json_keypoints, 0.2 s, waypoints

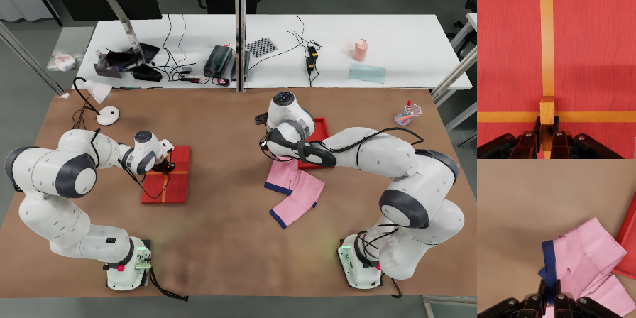R 417 -135 245, 0 0 -100, 41 -91 0, 12. L 394 398 46, -1 0 -100, 1 -100 0, 15. Camera -145 21 1271, 45 0 -89, -1 -100 0
{"right": {"points": [416.8, -134.7, 365.2, 410.3, -120.8, 245.2, 423.1, -149.6, 245.3]}, "left": {"points": [395.4, 398.3, 166.0, 394.2, 380.3, 46.1, 393.9, 415.3, 45.9]}}

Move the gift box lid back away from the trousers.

{"right": {"points": [407.9, -98.3, 325.3, 404.2, -88.6, 205.3, 410.8, -107.5, 205.3]}, "left": {"points": [398.4, 397.4, 160.3, 397.5, 387.0, 40.3, 397.3, 407.3, 40.3]}}
